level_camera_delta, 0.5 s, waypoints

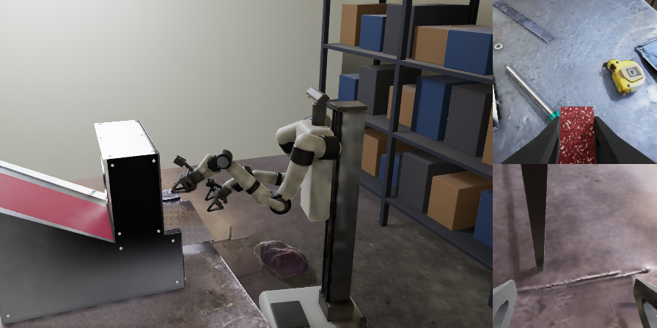R -186 988 2129, -76 65 -1, -18 -20 96, 89. L -289 755 1766, -84 55 2, 2 0 100, 25. Base. Camera 891, 0 34 94, 100 0 0

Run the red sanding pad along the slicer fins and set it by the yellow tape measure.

R500500500500500500499 L450574607499507489493
